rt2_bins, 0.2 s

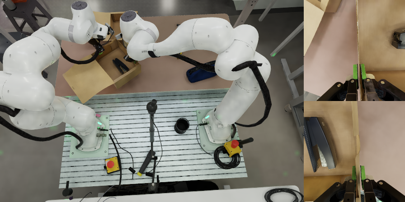R 329 90 118, -1 -1 -100, 59 -81 0, 8. L 404 304 119, 0 0 -100, -80 -60 0, 4. Camera -295 28 1081, 35 -2 -94, -6 -100 0

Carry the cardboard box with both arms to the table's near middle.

0 125 112 128 128 128 128 254 125 112 128 128 128 128 255
